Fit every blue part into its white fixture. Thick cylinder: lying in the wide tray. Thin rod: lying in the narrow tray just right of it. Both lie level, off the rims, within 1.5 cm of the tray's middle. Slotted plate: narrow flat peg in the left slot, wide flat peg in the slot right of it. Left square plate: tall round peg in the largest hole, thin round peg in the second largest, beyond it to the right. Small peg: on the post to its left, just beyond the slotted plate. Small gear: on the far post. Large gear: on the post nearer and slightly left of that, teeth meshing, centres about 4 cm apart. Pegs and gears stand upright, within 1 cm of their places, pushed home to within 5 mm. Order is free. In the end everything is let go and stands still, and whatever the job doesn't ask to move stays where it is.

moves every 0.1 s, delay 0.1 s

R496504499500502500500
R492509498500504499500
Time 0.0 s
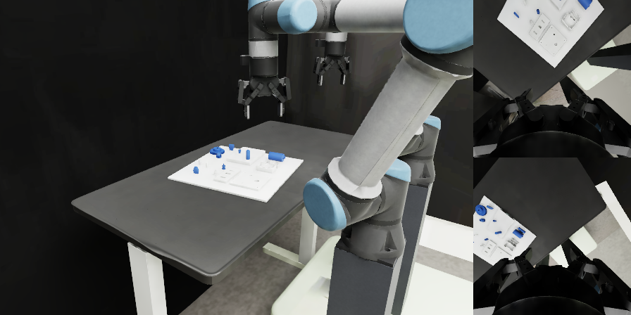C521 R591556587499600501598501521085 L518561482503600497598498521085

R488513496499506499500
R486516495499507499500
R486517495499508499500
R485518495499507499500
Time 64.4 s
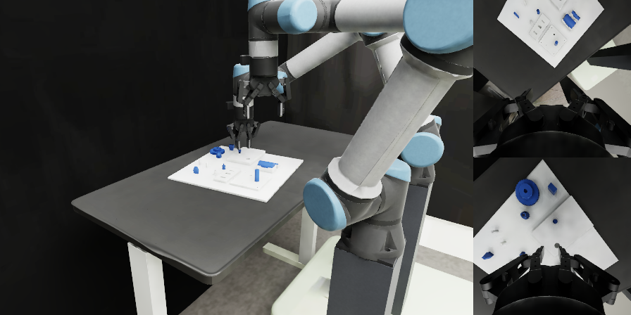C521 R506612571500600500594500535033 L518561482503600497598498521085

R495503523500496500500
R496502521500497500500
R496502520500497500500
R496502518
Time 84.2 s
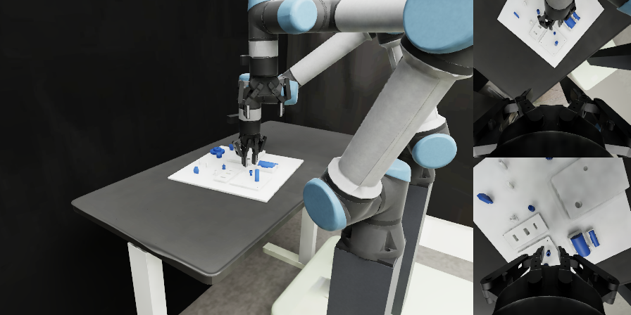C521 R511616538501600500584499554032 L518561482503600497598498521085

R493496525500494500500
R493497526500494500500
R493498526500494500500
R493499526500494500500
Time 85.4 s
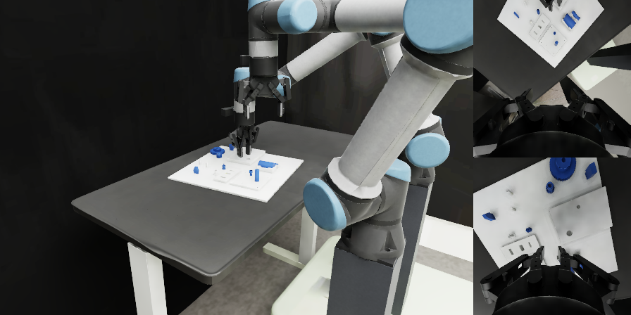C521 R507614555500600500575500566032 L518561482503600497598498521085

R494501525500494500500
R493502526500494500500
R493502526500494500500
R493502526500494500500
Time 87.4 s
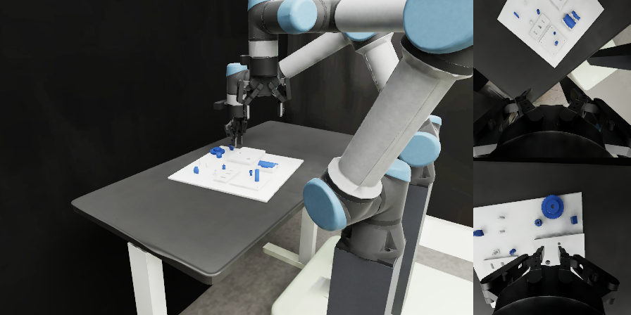C521 R500613581500600500558500582032 L518561482503600497598498521085

R495504522500495499500
R495504522500495499500
R495504523500495500500
R495504523500495500500
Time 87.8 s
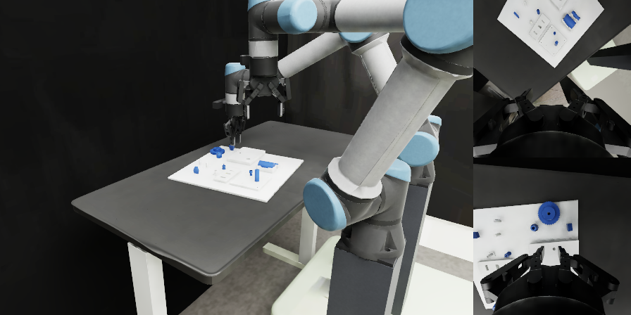C521 R498613587500600500554500584032 L518561482503600497598498521085

R495505524500494500500
R495505523500495500500
R495505521500495499500
R495505519500495499500
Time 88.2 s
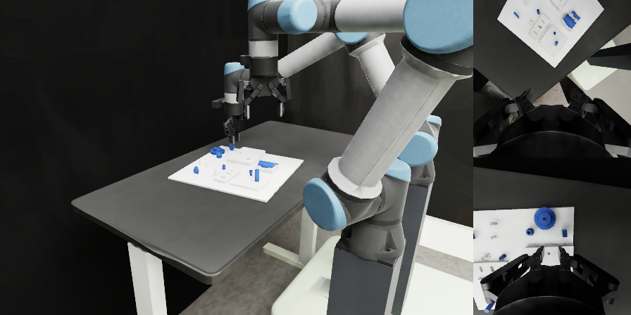C521 R497613592500600500550500587032 L518561482503600497598498521085

R496504518499496499500
R496504516500496499500
R497504514500497500500
R497505512500497500500
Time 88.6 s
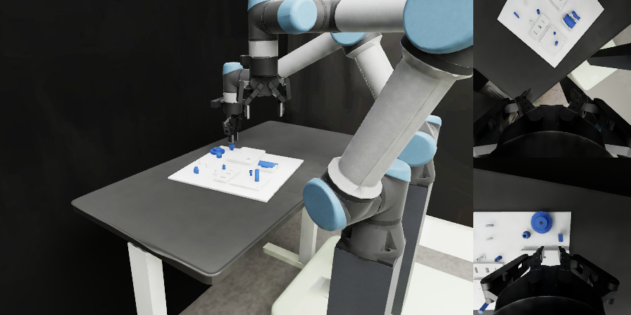C521 R496614596500600500547500589032 L518561482503600497598498521085

R498506511500497500500
R498506511500497500500
R498506510500497500500
R497506510500497500500
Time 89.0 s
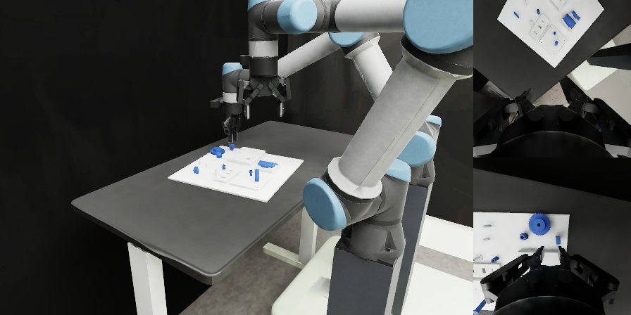C521 R496614598500600500545500590032 L518561482503600497598498521085

R497505509500497500500
R497505509500497500500
R498505508
R498505508500497500500
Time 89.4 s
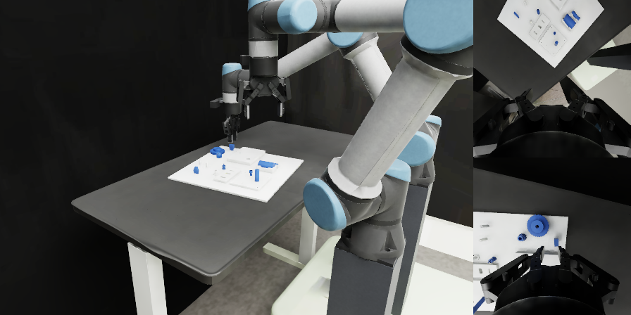C521 R495615599500600500542500591032 L518561482503600497598498521085

R499505507
R498505507
R498505506500498500500
R498504506
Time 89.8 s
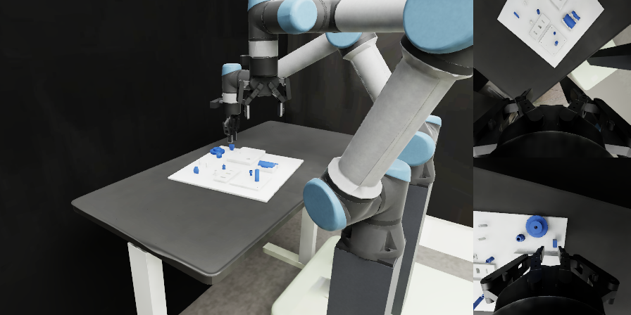C521 R495615601500600500540500592032 L518561482503600497598498521085

R498504506
R498504506500498500500
R499505506
R499505506
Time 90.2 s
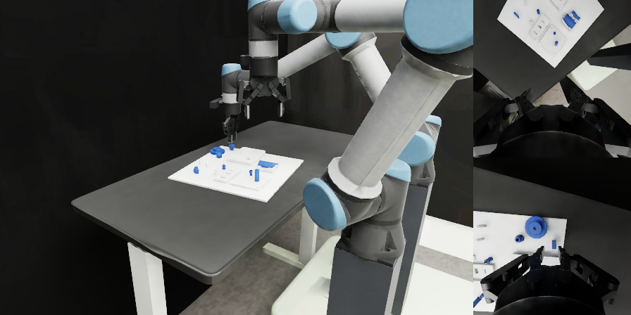C521 R495616601500600500539500592032 L518561482503600497598498521085

R499505506499498500500
R498504506
R498504505
R499504504
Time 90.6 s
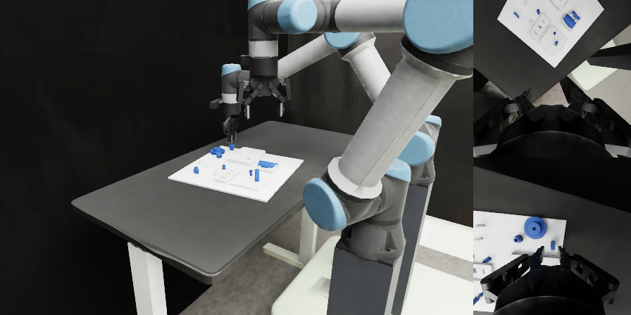C521 R495616602500600500538500593032 L518561482503600497598498521085

R500504503
R500504503
R500503503
R500502502
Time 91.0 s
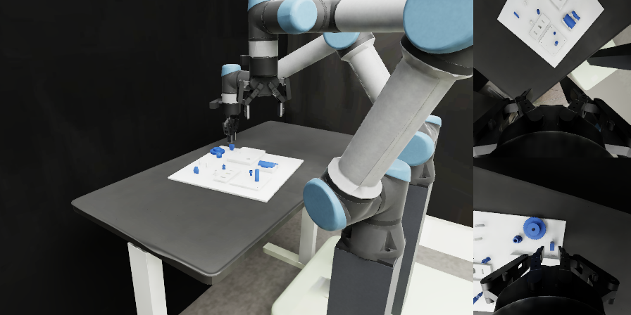C521 R494617603500600499537501593032 L518561482503600497598498521085

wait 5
R500502499
R500503499
R501505500
R501506500
R501507500
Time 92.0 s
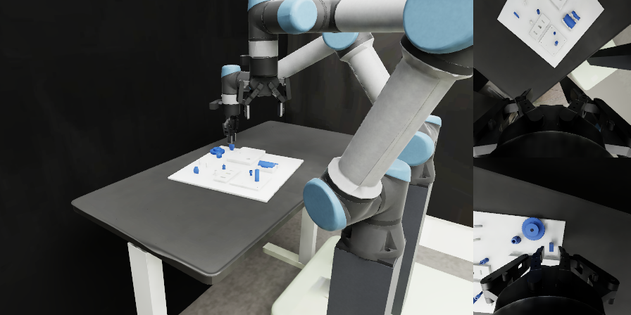C521 R494617603500600499537501593032 L518561482503600497598498521085

R501507500
R501507500
R501506500
R501506500
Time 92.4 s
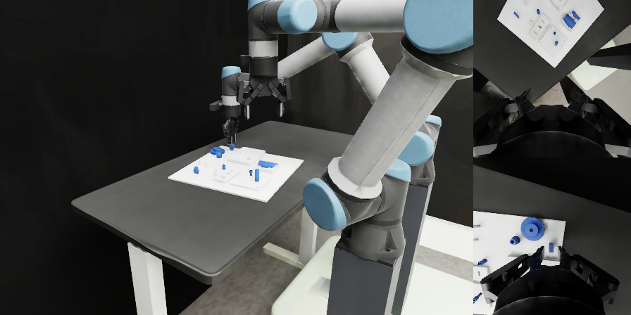C521 R494619603500600499537501593032 L518561482503600497598498521085

R501505500
R501505500
R501505500
R501506500
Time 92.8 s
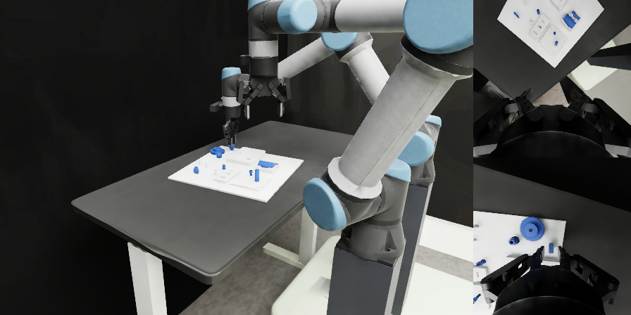C521 R495620603500600499537501593032 L518561482503600497598498521085

R501506500
R501506500
R500506500
R500506500
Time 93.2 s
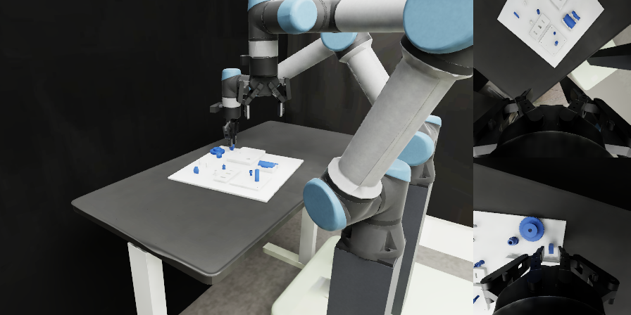C521 R495621603500600499537501593032 L518561482503600497598498521085

R500505500
R501504500
R501503500
R501502499
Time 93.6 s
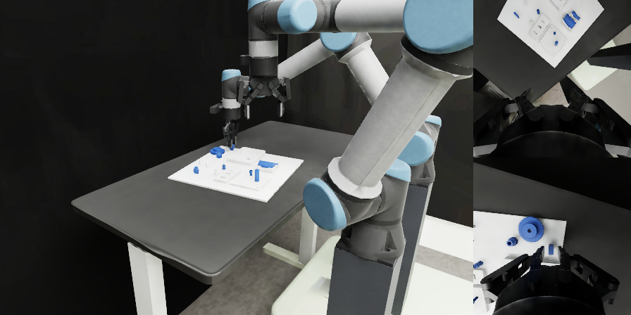C521 R495622604500600499537501593032 L518561482503600497598498521085

hold
hold
hold
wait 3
R499499500500500500468
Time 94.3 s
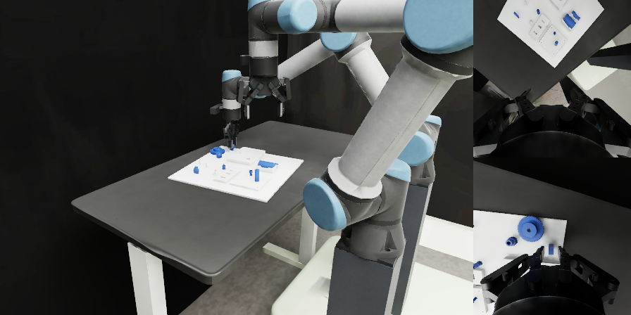C521 R495622603500600499537501593032 L518561482503600497598498521085

R499499500500500500468
R500499500500500500468
hold
R500500500500500500479
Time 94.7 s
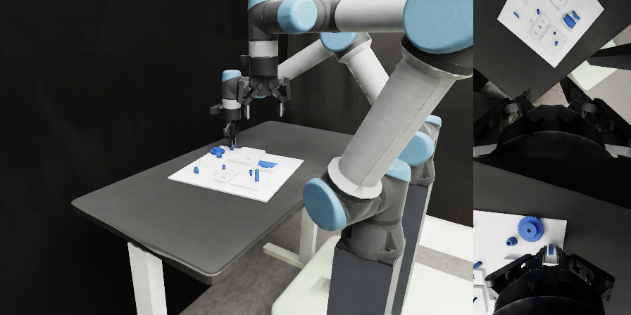C521 R495622603500600499537501593011 L518561482503600497598498521085

R500500500500500500489
R500500500500500500489
R500500500500500500489
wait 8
R500495496
R499491492
R499487488
R499484485501501500490
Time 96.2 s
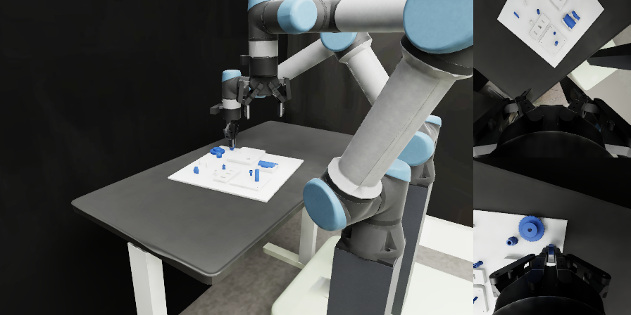C521 R495621602500600499537501593011 L518561482503600497598498521085

R499484486
R499486483
R500489481
R500491478500501500490
